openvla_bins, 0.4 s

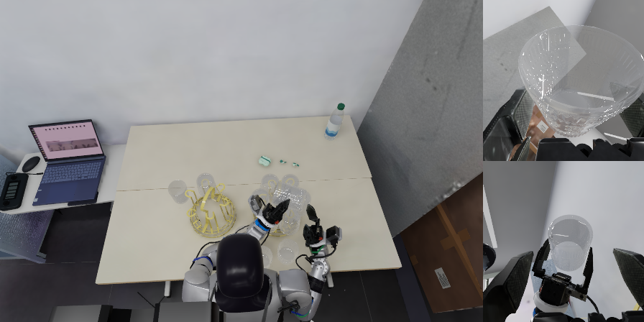R 214 180 883, -35 -80 -48, 27 -58 77, 82. L 146 113 858, 58 -74 -34, -21 26 -94, 75. Camera 1128, -3 -55 -83

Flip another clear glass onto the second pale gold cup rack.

125 122 125 128 128 128 255 128 128 127 128 128 128 181
